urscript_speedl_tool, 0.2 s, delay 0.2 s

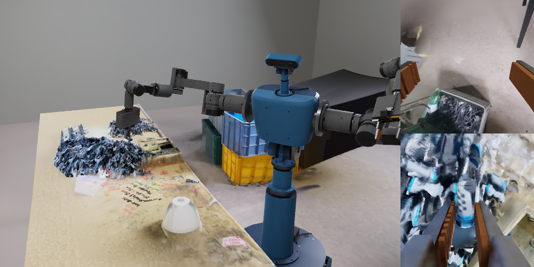R -396 722 1941, -13 99 10, 60 0 80, 14. L 637 454 1218, -36 74 -56, -51 35 79, 68. Base. Camera 815, 0 34 94, 100 0 0

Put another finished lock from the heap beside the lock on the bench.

speedl(in_tool([0.010, -0.001, -0.060, 0.00, 0.00, 0.00]), a=5) # right
rq_move(233) # right
speedl(in_tool([0.000, 0.000, 0.000, 0.00, 0.00, 0.00]), a=5) # left
rq_move(0) # left
set_base([0.000, 0.000, 0.00])
